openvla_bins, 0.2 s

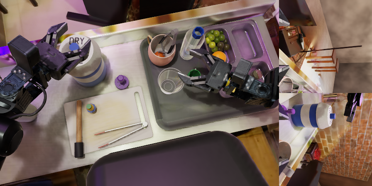R 137 -86 672, -85 -43 30, 48 -87 11, 70. L -161 -148 586, 54 -74 41, 81 58 -3, 69. Camera 821, 0 -22 -98

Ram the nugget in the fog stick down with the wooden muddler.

132 127 126 129 127 132 168 128 128 128 128 128 128 168
